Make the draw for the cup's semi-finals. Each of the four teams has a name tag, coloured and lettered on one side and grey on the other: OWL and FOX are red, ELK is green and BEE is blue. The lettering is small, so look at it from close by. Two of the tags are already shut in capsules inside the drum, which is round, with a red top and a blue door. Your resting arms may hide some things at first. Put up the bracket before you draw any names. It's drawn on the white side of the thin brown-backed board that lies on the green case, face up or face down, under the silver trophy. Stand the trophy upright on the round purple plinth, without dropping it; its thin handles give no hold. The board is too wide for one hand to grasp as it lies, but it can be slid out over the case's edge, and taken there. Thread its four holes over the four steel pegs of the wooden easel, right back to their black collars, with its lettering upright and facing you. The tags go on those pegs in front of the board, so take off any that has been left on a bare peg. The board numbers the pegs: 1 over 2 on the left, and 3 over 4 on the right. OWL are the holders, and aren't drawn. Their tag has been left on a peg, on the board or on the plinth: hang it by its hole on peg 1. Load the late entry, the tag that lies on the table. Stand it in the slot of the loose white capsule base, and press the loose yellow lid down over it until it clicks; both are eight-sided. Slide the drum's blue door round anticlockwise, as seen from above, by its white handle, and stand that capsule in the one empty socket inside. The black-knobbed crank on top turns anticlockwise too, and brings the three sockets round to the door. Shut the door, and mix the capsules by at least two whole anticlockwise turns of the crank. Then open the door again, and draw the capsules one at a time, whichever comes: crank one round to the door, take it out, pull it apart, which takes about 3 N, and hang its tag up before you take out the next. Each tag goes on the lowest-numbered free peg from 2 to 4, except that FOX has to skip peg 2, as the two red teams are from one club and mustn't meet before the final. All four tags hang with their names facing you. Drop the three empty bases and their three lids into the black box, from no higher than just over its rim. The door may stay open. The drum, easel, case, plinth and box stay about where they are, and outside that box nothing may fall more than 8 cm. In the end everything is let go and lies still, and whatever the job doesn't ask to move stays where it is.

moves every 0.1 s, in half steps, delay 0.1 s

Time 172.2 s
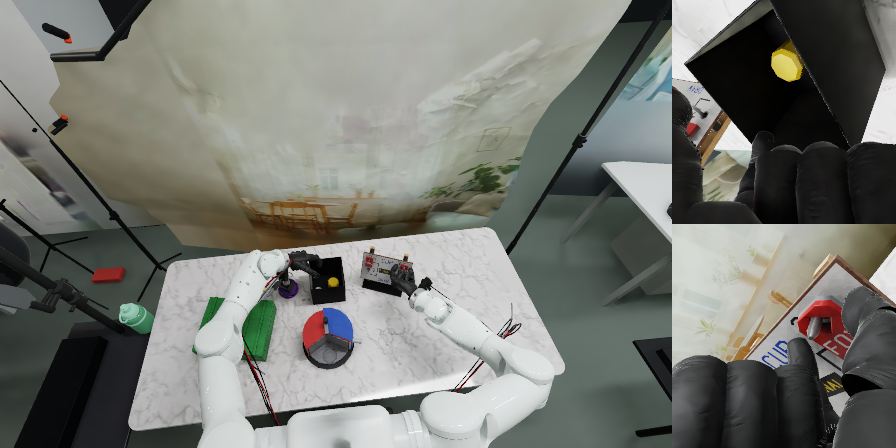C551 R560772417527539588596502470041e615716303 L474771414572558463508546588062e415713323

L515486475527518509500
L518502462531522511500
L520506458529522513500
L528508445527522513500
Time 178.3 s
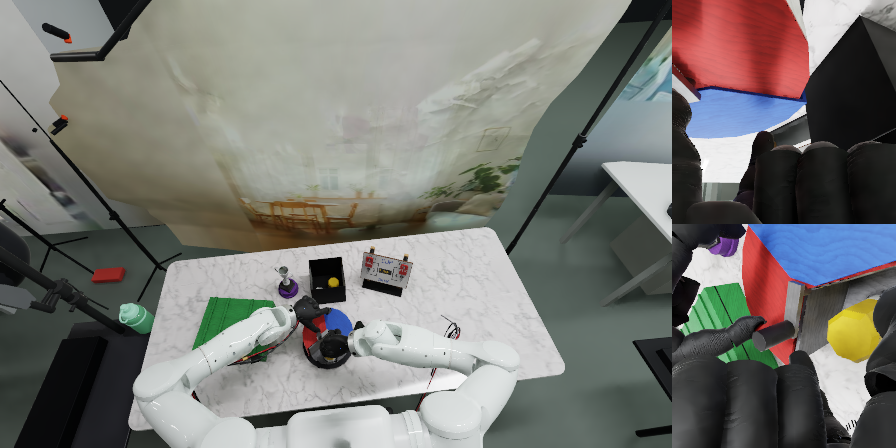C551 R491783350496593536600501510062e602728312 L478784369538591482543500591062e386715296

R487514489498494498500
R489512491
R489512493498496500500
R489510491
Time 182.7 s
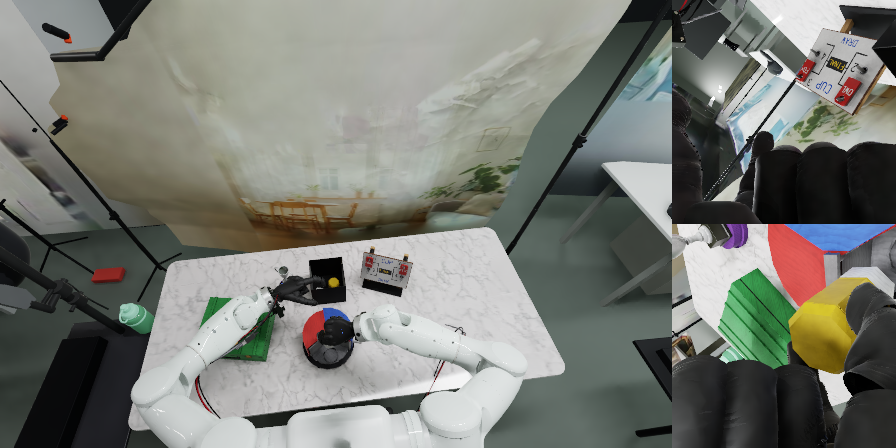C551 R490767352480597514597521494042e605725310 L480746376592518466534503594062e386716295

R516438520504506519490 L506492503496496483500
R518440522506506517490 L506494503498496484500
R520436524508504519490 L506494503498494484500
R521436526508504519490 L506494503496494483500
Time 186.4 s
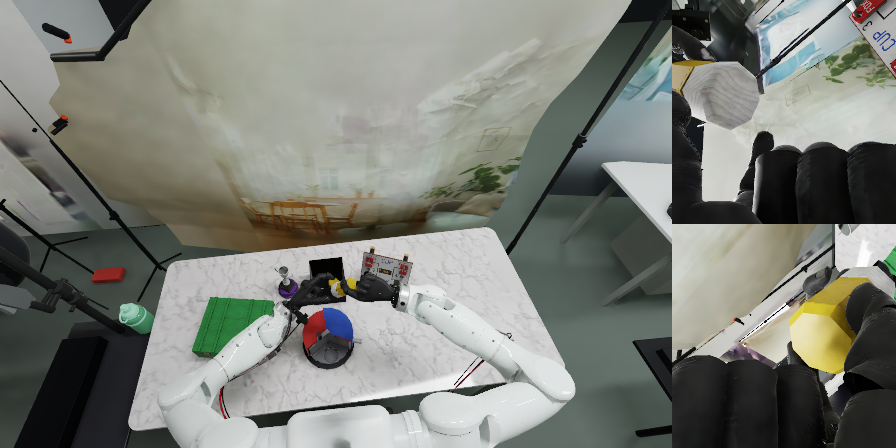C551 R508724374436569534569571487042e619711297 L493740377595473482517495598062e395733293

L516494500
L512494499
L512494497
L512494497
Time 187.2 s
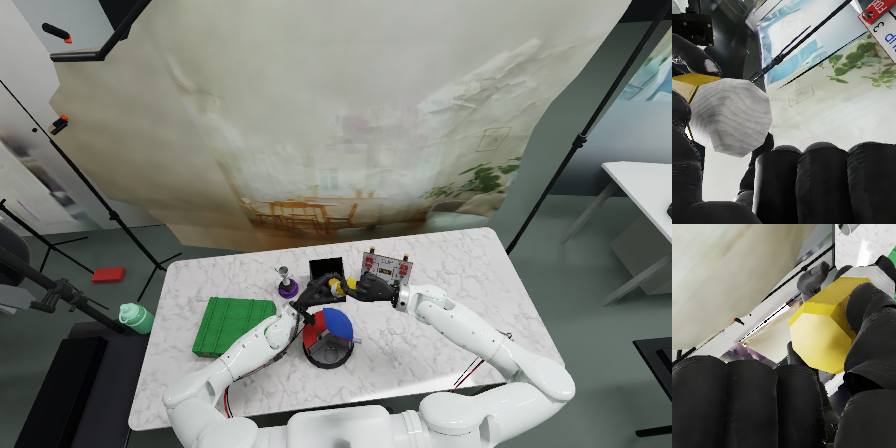C551 R508724374436569534569571487042e619711297 L498738376594472482517495598046e397734294

L498500502498500500486
L498502500498500500490
L498502500500500500490
L498502502500500500490
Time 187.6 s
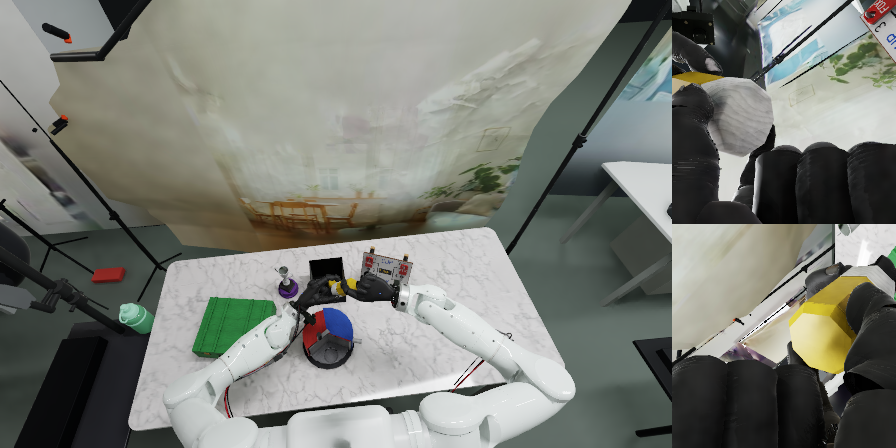C551 R508724374436569534569571487042e619711297 L498738376594471482517495598044e397734294

hold
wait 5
R508490499
R519480496
R531468493
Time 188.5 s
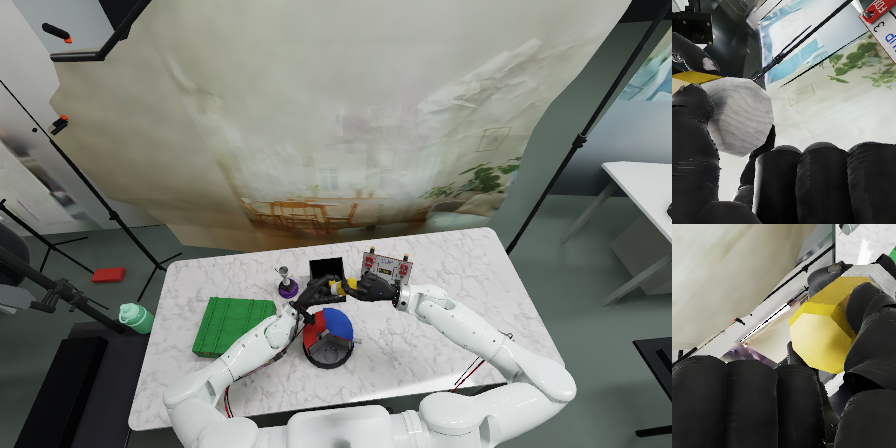C551 R509723374436569534569571486042e620710296 L497738377594471483517495598044e397734294

R535462492
R539458492
R539458490
R536480522498504500490
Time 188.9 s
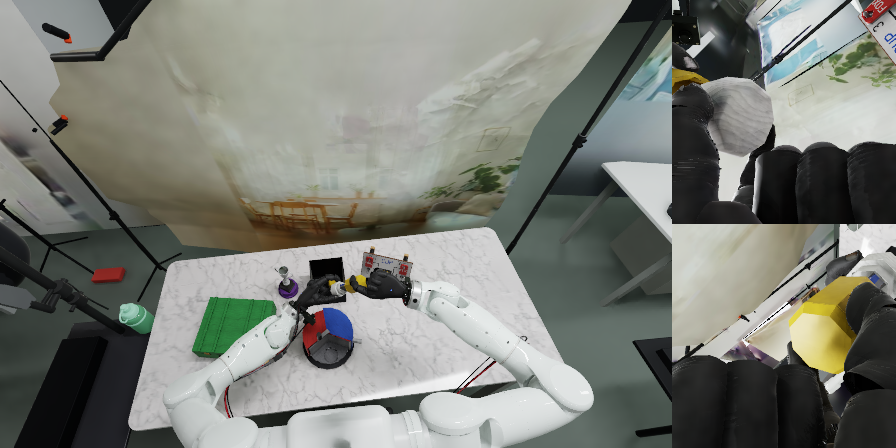C551 R516714372435569533569571486042e623704292 L497738377594472483517495598044e397734294

R531504553496510500490
R529514569492512501490
R520510544494508501490
R509520545494506501490
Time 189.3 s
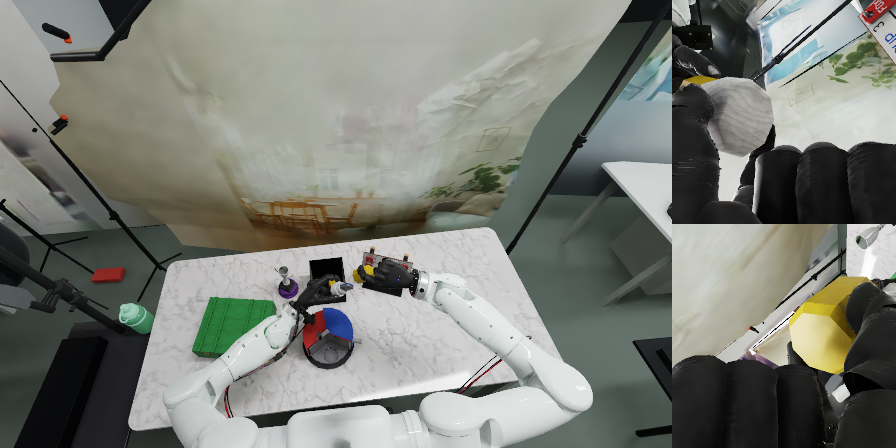C551 R522715382437569535567571480042e622705294 L497738377594471483517495598044e397734294

R504534555492508503490
R504538561489508505490
R494544554487508505490
R486552553485508507490
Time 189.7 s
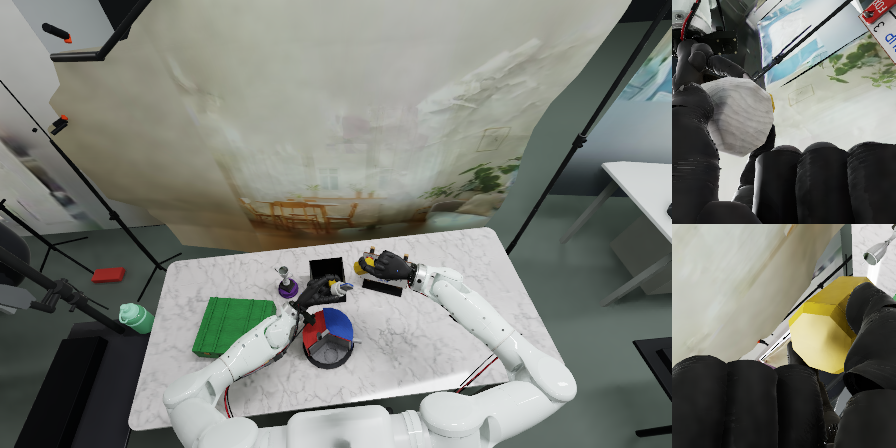C551 R522721392436569534564572473042e619710299 L497738377594471483517495598044e397734294

R481558550485506507490
R489536531492502503490
R483536524490506503490
R475546530485512507490
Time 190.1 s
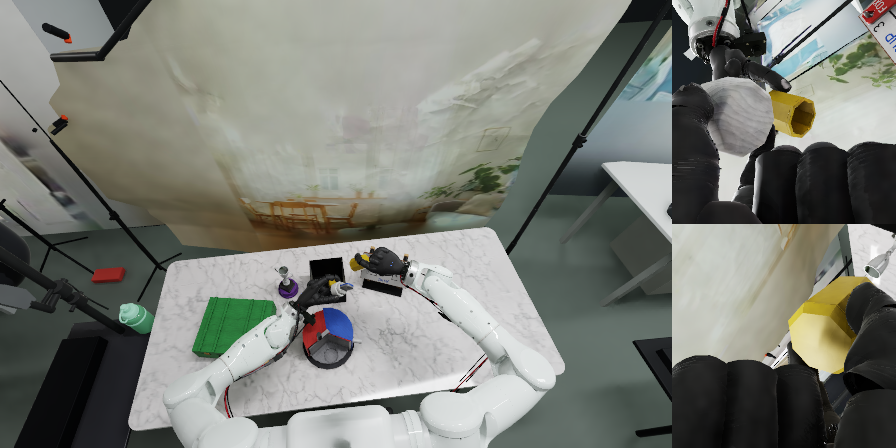C551 R519729401435569531559572464042e612718306 L497738377594471483517495598044e397734294

R469556529483512506490
R467560527483514506490
R465560529483518506490e462546514
R463558522483514504490e463544512
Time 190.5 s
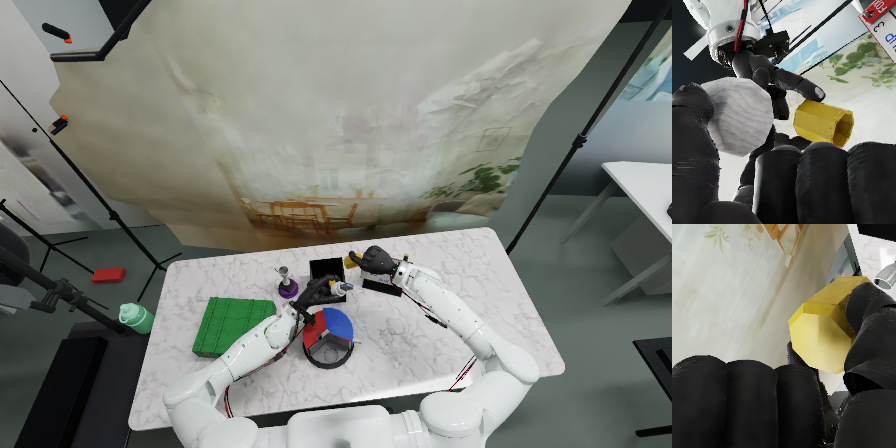C551 R513738406435569531552570452042e608724309 L497738377594471483517495598044e397734294

R466556521483516506490
R465556525481520506490
R464554518483518504490
R462554518483518504490
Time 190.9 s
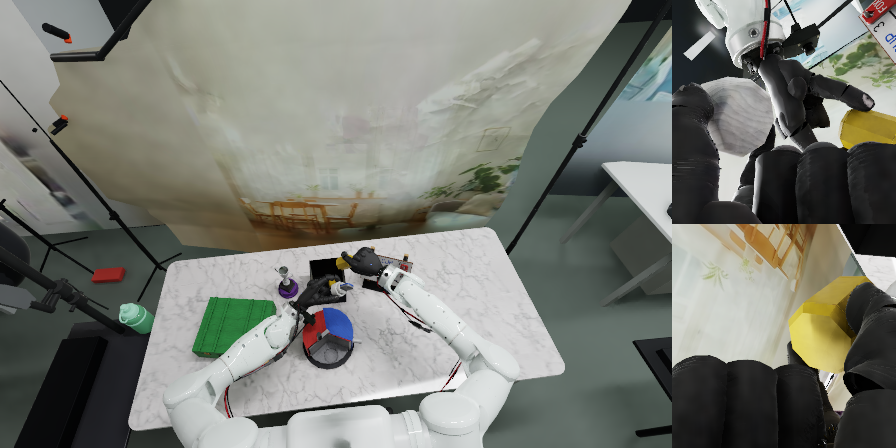C551 R507749412436570531542566437042e600732311 L497738377594471483517495598044e397734294

R462560520481520504490
R462554514481518504490
R462554514481518504490
R460558520481522504490
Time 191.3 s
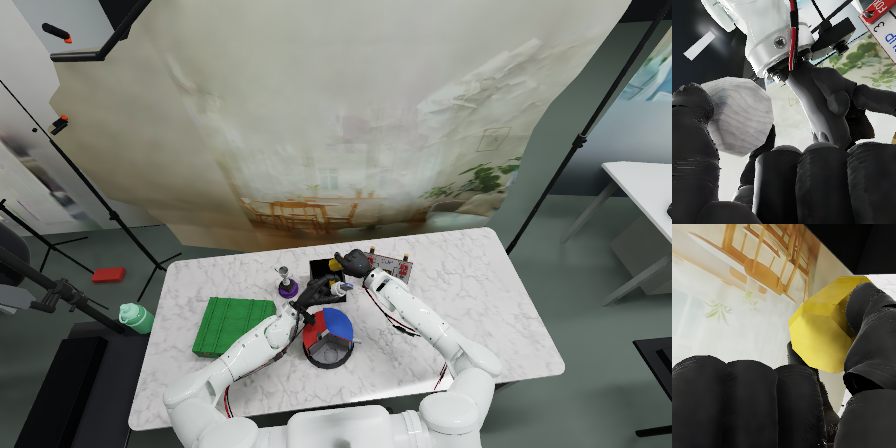C551 R500759416438572532530559425042e591738314 L497738377594471483517495598044e397734294

R462554514483518504490
R466552515485516505490
R474550519486516503490
R474546515486514503490
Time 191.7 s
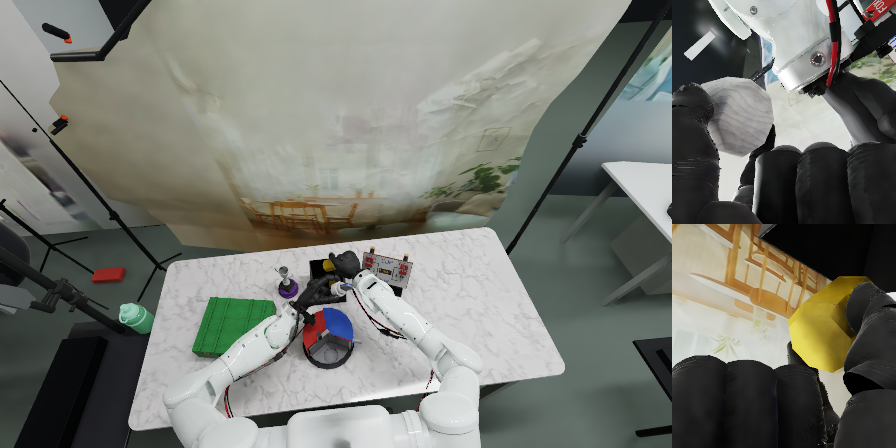C551 R493768420440573532517551416042e581742316 L497738377594471483517495598044e397734294

R478534514490512503490
R489518507494506501490
R494518503
R498520504498502500490
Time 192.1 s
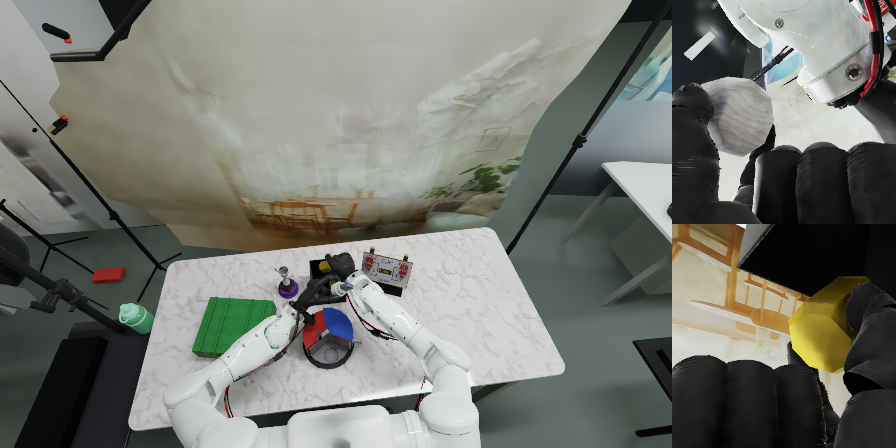C551 R490774422440574532510546412042e575744317 L497738377594471483517495598044e397734294

R496522502
R494518499
R496520500
R496520500498502498490
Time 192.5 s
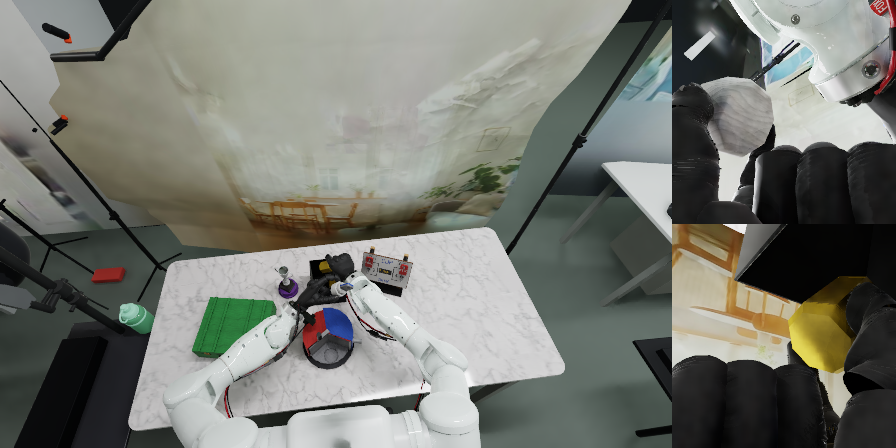C551 R490777423440574532509545411042e573745318 L497738377594471483517495598044e397734294

R496522498
R496516498
R498510498
R498506498
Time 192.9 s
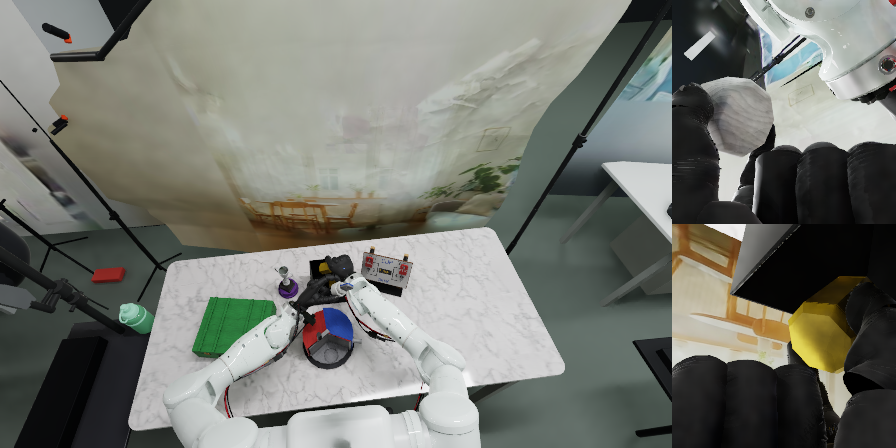C551 R489780423441574532508545411042e571745318 L497738377594471483517495598044e397734294

R496504498
R498504498
hold
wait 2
R500502500500500500526
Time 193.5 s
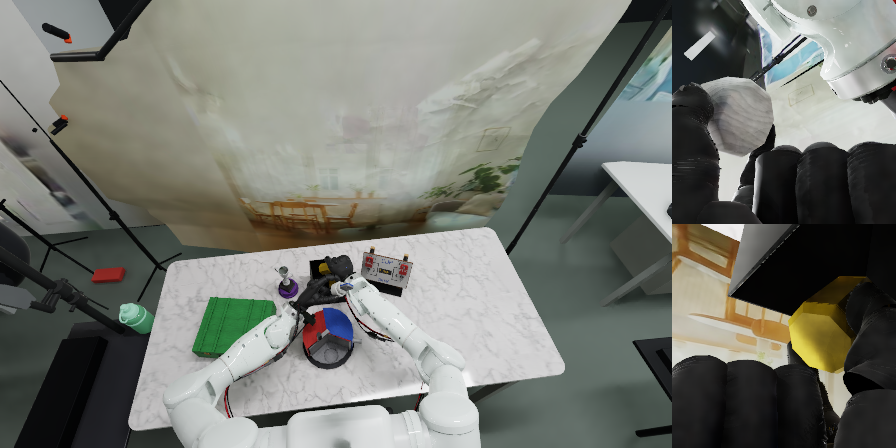C551 R489780423441574532508545411042e571745318 L497738377594471483517495598044e397734294

R500500500500500500526
R500500498500500500517
hold
hold
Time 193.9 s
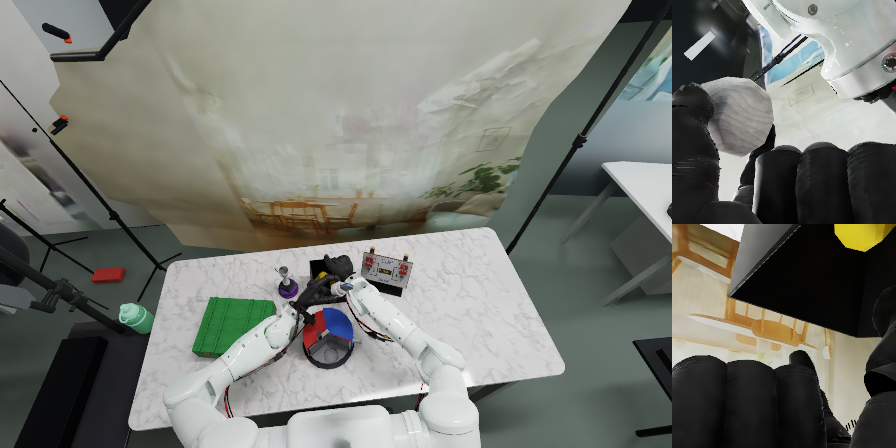C551 R489780423441574532508545411062e571745317 L497738377594471483517495598044e397734294

hold
hold
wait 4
R500484500 L502490480489508493490
R500468500 L506482460475516485490
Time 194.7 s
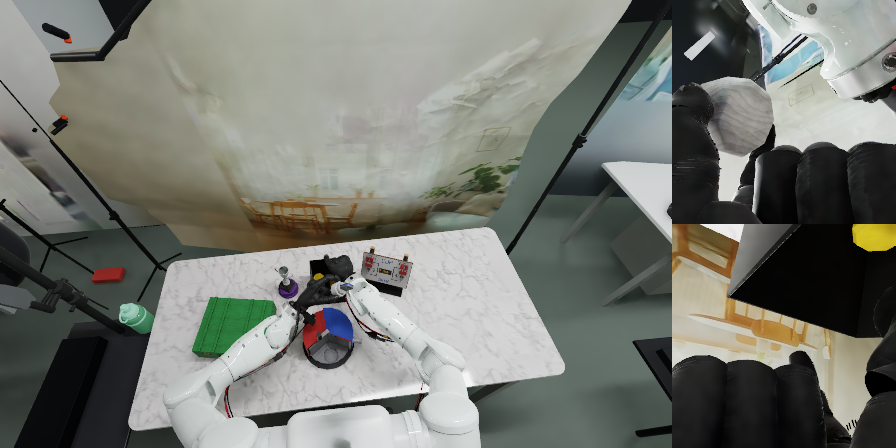C551 R489780423442575531509544411062e572745318 L498737375593469482519498598044e396734294

R498454502 L507480450472518483490
R499450506 L507480448472518483490
R511446491512492501500 L505482452472520483490
R523442474522484502500 L503482454472522483490
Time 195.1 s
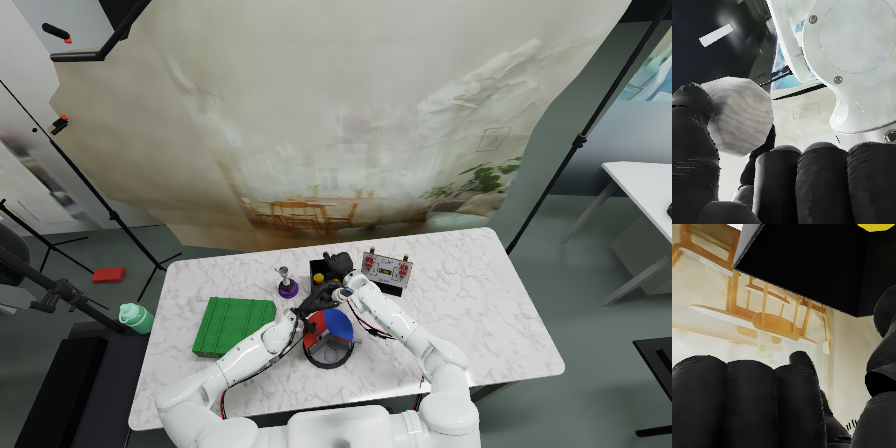C551 R489773422441574532510546411062e575744318 L499733367586455478531513594044e393732291

R532446463526480501495 L502484460471522485490
R530448459526478499495 L502484464473522485490
R530446459528478499495 L499484472473524485490
R532444459530478499500 L497484476473524487490
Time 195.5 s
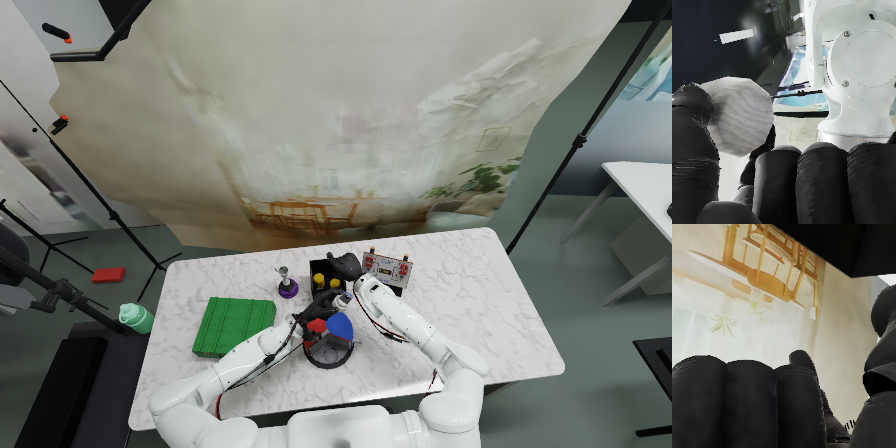C551 R495760414436567537523563426058e588741312 L500730358575438475551528581044e391730289

R532446459528478499495 L494486479475524489490
R532446459528480499500 L494486481477526490490
R519468476516488500500 L495492491487516493490
R517468474516488500500 L494494495486514495490e502506496
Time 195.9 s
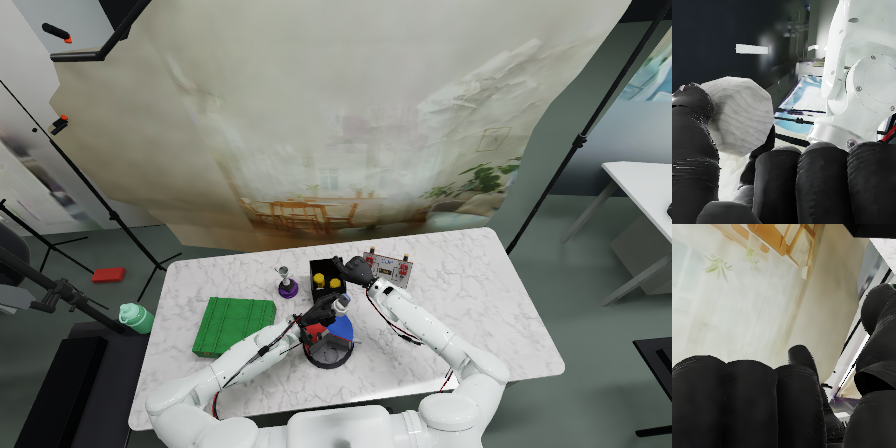C551 R501751407431561540532574441053e598737308 L499727354565429474565536567044e390729289

R520454464524482500500 L493492493479522492490
R521466476518488500500 L494492497487514493490
R519466474518490498495 L494494499487514493490
R518454462524484498495 L492490495481522490490
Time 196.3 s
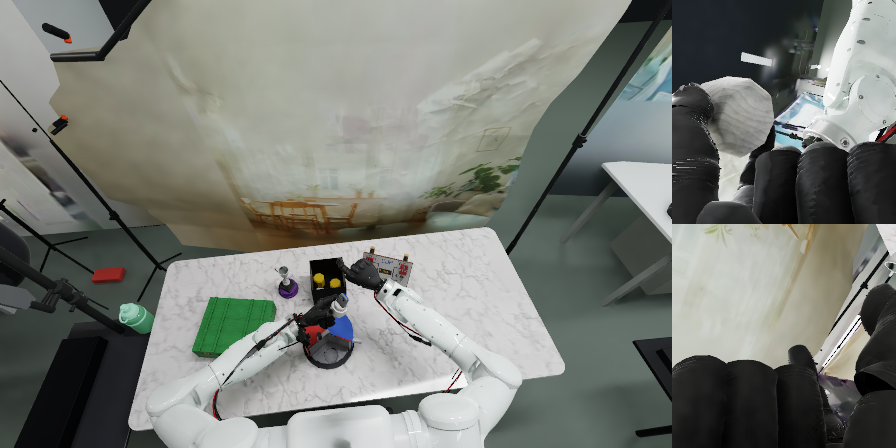C551 R504744402428556541537581454052e603734306 L498726353559423475574539555044e390729289

R517464472518488500500 L494492497486516495490
R517464472518490500500 L496492500488516495490
R518454460524486498500 L494488497483522490490
R517462472518490498500 L496492502487516493490
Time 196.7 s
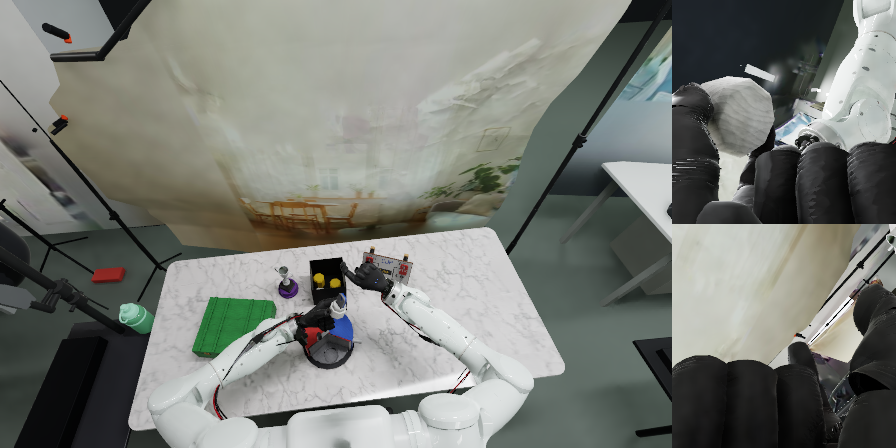C551 R507737394424551542541586471048e608730303 L497724351551417477583540539044e391730291

R517462470518490500500 L496492502487516493490
R516452457524486498500 L494490499483522490490
R515460469520490498500 L496494500487518493490
R513460467520490500500 L496494502486518495490
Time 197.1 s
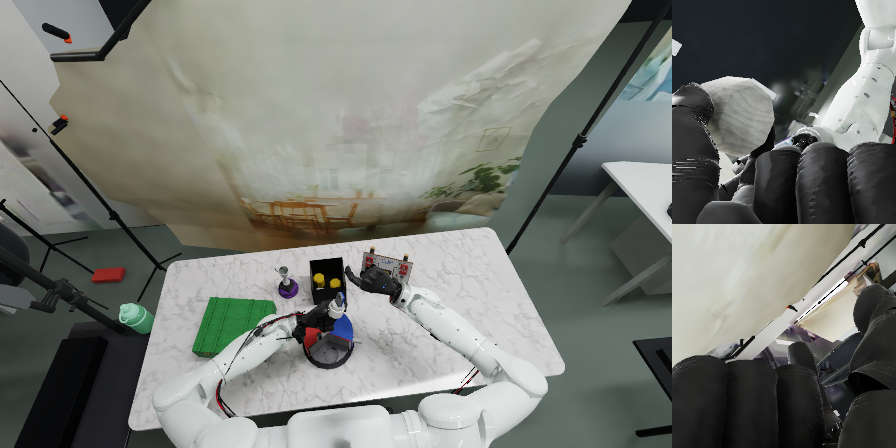C551 R511728387421545543545589489048e613724299 L496722351542411480590538521044e393730293

R514452457524488500500 L496492500483522492490
R516460465520490498500 L498494502487518493490
R514460465522490498500 L498494500487518493490
R512452457526488499500 L496492500483524490490
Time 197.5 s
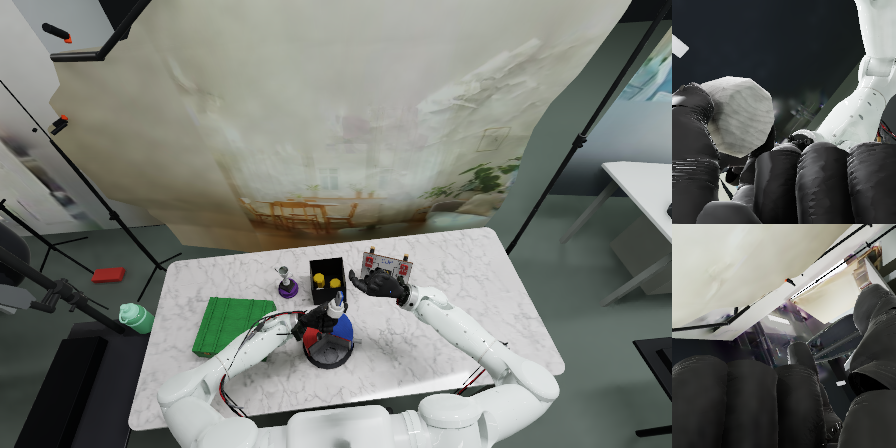C551 R513721380419539543545589504048e616720297 L495721350535408484594535505044e395731295

R509462467520490500500 L498494502487518493490
R510462465522488498500 L498496504485518492490
R511456453528486499500 L496492502481526490490
R509466469520492500500 L500494502488518495490
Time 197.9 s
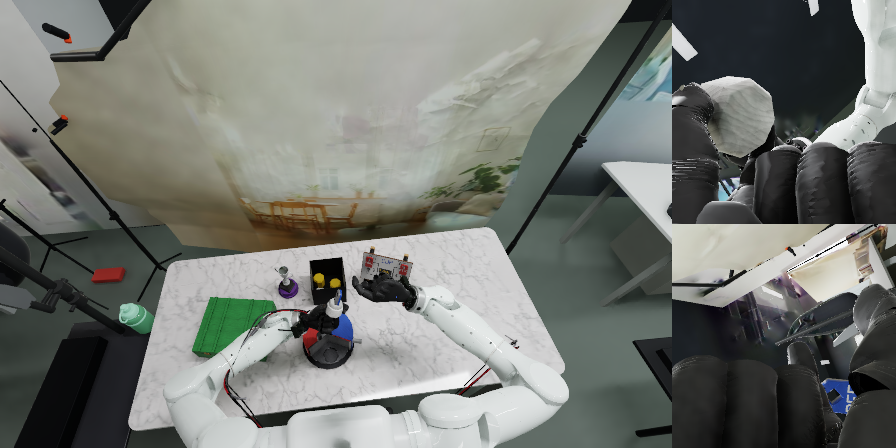C551 R515712370415532541545586526048e618716295 L494719349525404491595526483044e398732298

R503470468520490498500 L500494502486516495490e516510506
R503466456526486497500 L496492500481524490490e519514508
R499462452532484499500 L494490501477530486490
R492472457530484499500e496508502 L496492504479528488490
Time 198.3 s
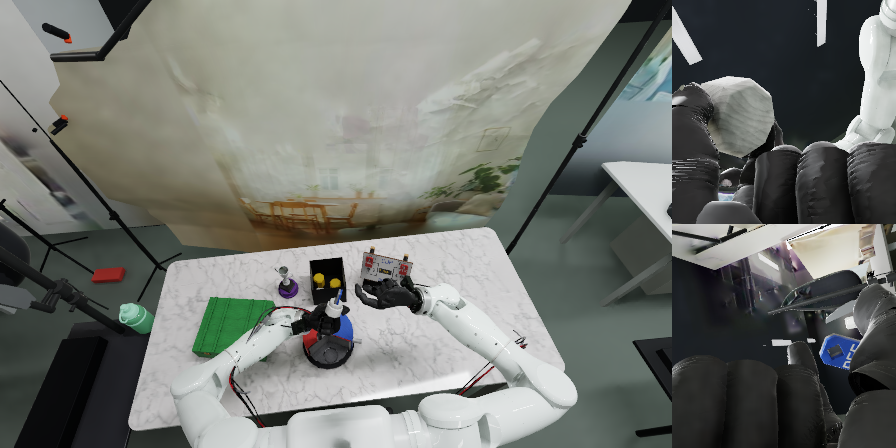C551 R516706362412526539543579544048e620713294 L494717349518402500592517465044e401734300

R493482475520490500500e496512504 L500496502486516495490
R492488479516490500500 L500494502488514495490
R488492477518490500500 L498494500487518493490
R488490481516492500500 L498494500489518493490
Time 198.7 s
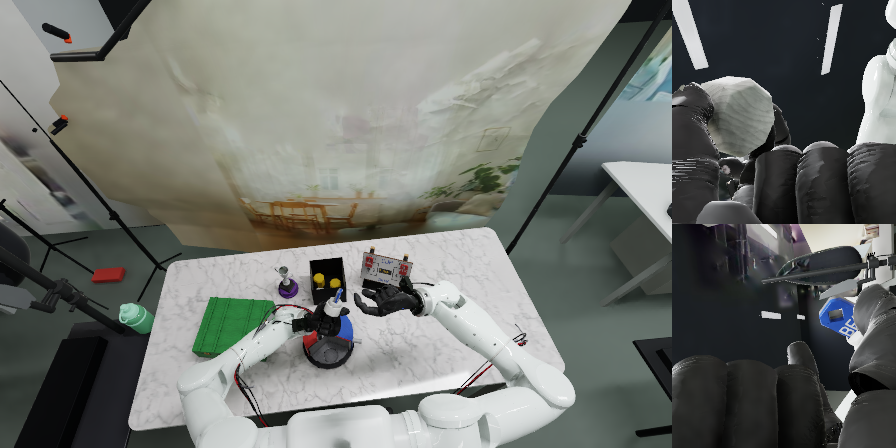C551 R514704357409522535540571558048e619714295 L493716349513401507587508452044e404735302

R491492487512494499500 L498496502492510495490
R491494493508494501500 L500498504
R486496497506496501500
R486498499
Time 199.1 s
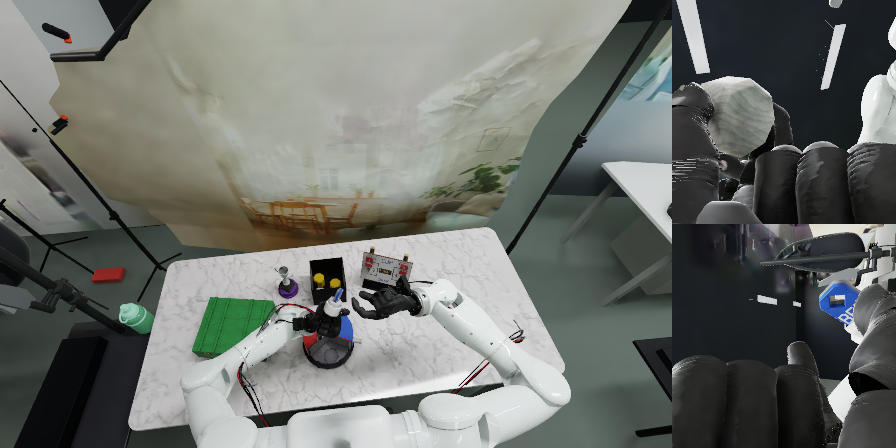C551 R511704355408520533538567564048e618716297 L493716349511401510585505448044e405735303

R486498499504498500500
R484498496506496501500
R488498499 Le503510492
R496498500 Le503510492
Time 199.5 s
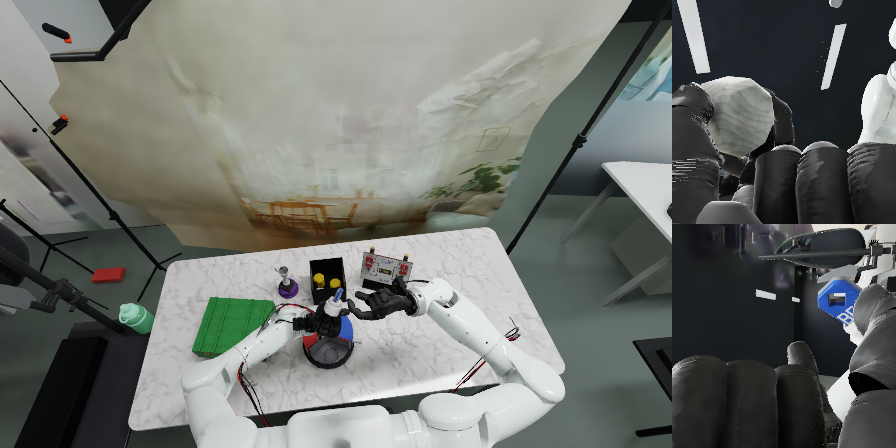C551 R509704354407519532537565566048e617717298 L493716349512401510585505447044e405735303

hold
hold
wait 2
R483502504498496498500
R469506507496494498500
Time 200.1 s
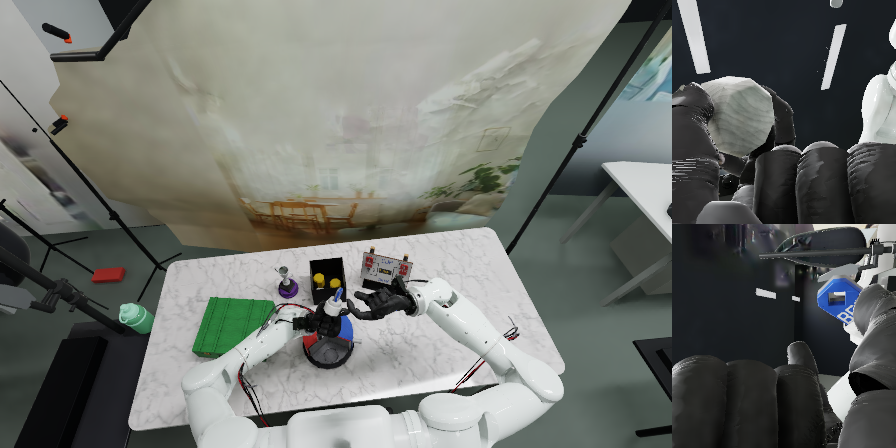C551 R508704354407520532537565566048e616718299 L493716349511401510585504448044e406736302

R465504508496492500500
R471504507496494500500
R477502506
R483504506
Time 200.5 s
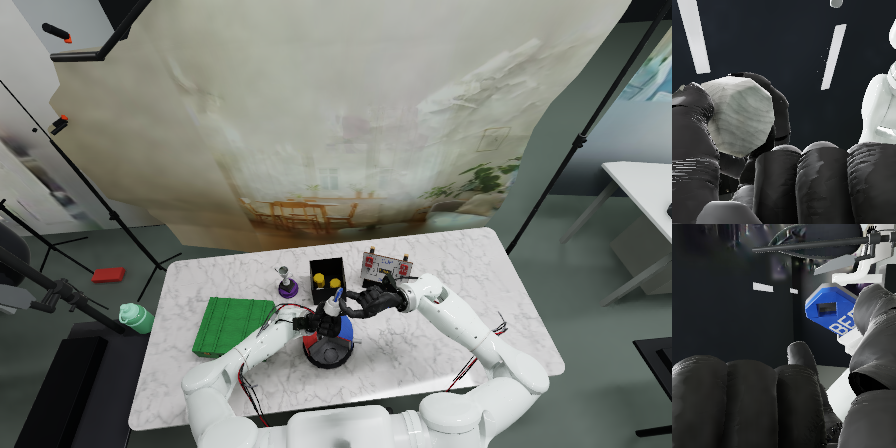C551 R502705356406522527535567566048e612722304 L493716349511401510585504448044e406736302

R485504507
R485502507
R485502505
R485502505
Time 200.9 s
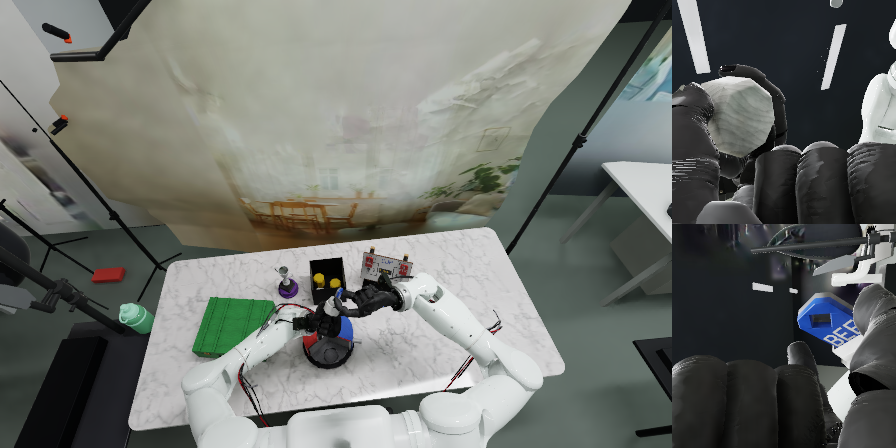C551 R499706357406522527535567566048e610724306 L493716349511401510585504448044e406736302

R490502503
R496500502500500500463
R500500502500500498463
R500500502500500500487
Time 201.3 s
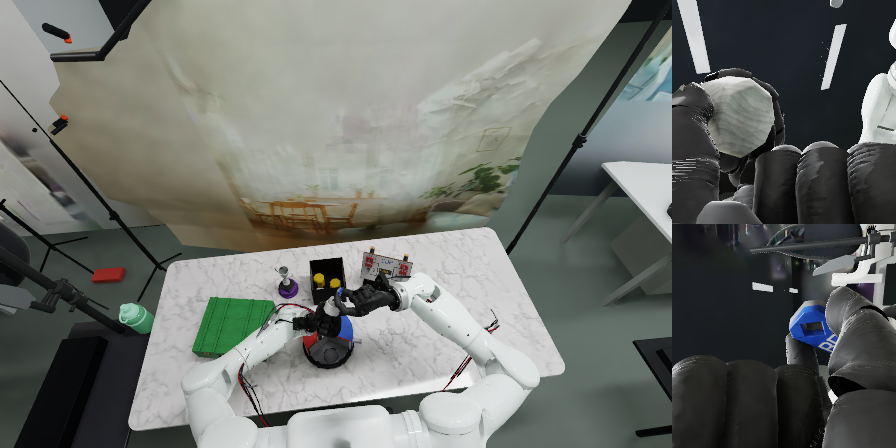C551 R498706357406522527535567566027e609724307 L493716349512401510585505448044e406736302

R500500502500500500487
R500502502500500500487
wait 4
R507486511 L490520485
R516472520 L479540470
R522494538502512498490 L482538484507498507490
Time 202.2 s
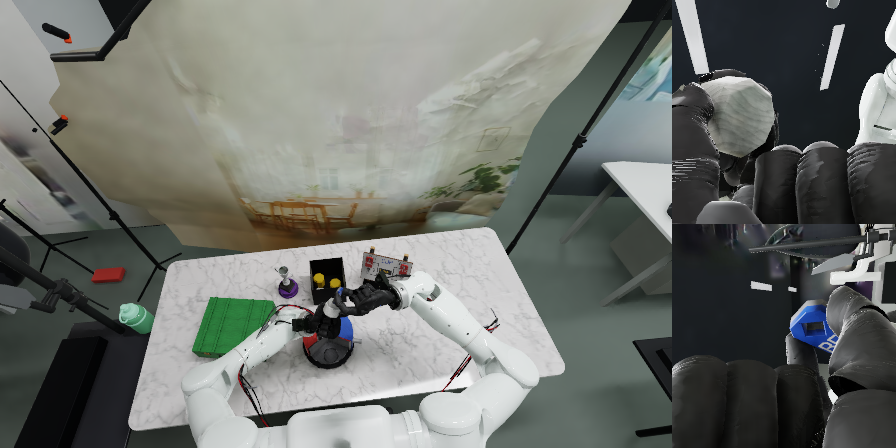C551 R499705358406522526535567566027e609724307 L492718347511401509585505447044e405736302

R523526549503522494490 L493524507515494514490
R525544553501524492490 L494512521521492514490
R515526530500514496490 L494506516513494509490
R515528528499514494490 L496504518515494510490
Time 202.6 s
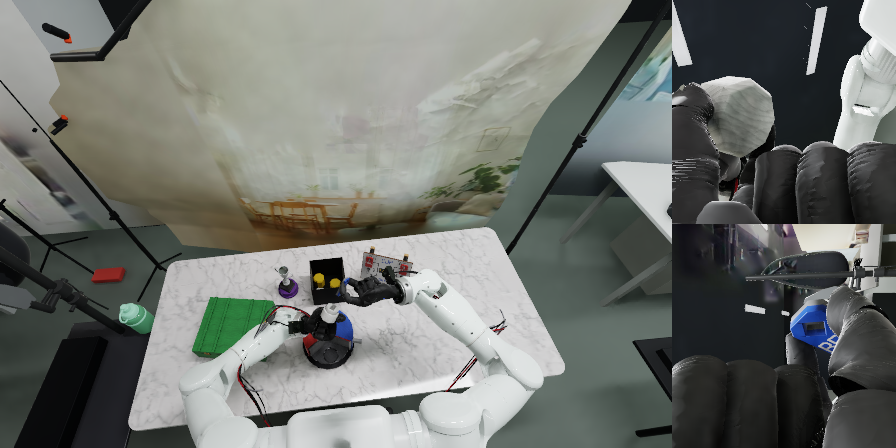C551 R503709368412526540546564561027e610723306 L490723348519402500586517451044e404735302

R520540536499520490490 L498510518521492514490
R522542538499522490490 L496508522521492514490e501492508
R522544537497524488490 L496510522523492514490e501492508
R524548539497526486490 L493510525524490517490
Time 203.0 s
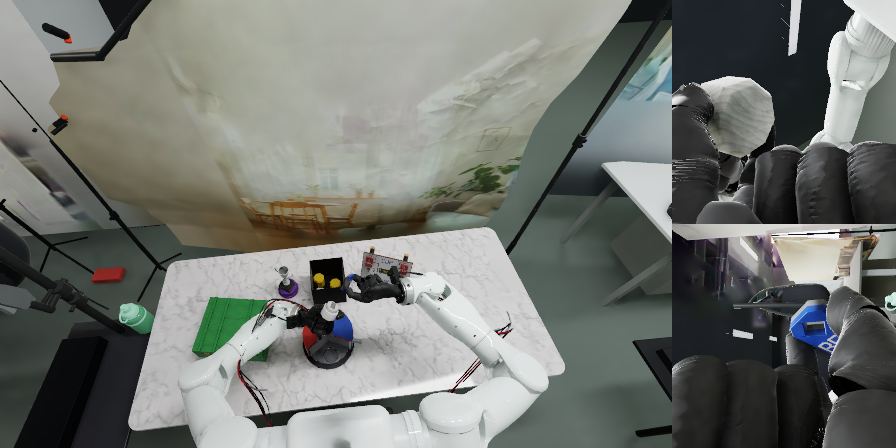C551 R507718376422533553560561552027e612722303 L490726351529405487585532458044e404733304

R517536526497518490490 L494508521519492512490
R518538524495518487490 L494508523521490514490
R521546530496524483490 L496514524526490519490
R516534520497518488490 L494506521521492512490
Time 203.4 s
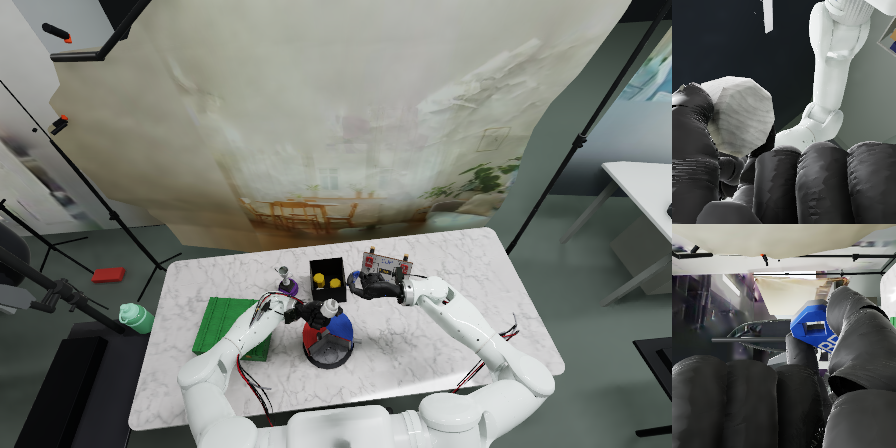C551 R511725383433540563572556541027e614720301 L490728354539411476583545468044e404731306

R512536517495516487490 L494506521521492512490
R517548528496522483490 L496514524524490517490
R514538520497518488490 L496508522519492514490
R510540517495516487490 L494508521519492514490
